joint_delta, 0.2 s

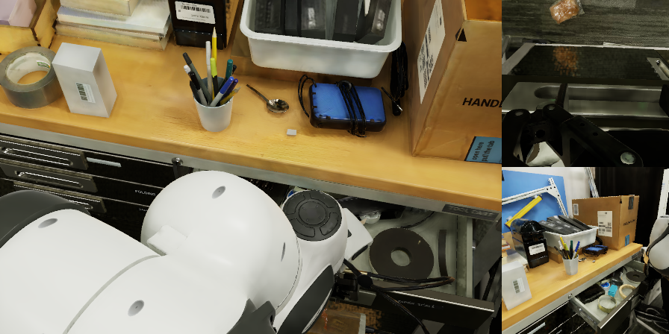R joints -8 -1 -6 -162 -1 170 -23, 387 -101 -100, 12 -3 -99, -15 99 -5, 87. Camera 10 -135 839, 51 19 -84, 35 -94 0

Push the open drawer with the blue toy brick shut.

R507524506524518518496501
